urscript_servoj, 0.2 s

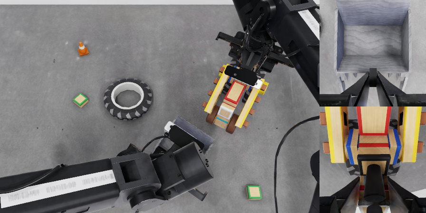R joints 18 117 118 -75 17 -137, 441 -216 193, 34 -19 -92, 49 87 0, 31. L joints -68 94 72 -44 -24 -28, 203 -26 128, 49 -19 -85, -54 -83 -13, 9. Camera -3 2 716, 51 0 -86, 1 -100 1
servoj([0.3104, 2.0364, 2.0604, -1.3081, 0.2888, -2.3830]) # right
rq_move(164) # right
servoj([-1.1947, 1.6485, 1.2503, -0.7602, -0.4156, -0.4900]) # left
rq_move(229) # left

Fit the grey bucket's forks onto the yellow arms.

rq_move(255) # right
servoj([-1.2205, 1.7132, 1.2457, -0.6014, -0.4659, -0.3849]) # left
rq_move(255) # left
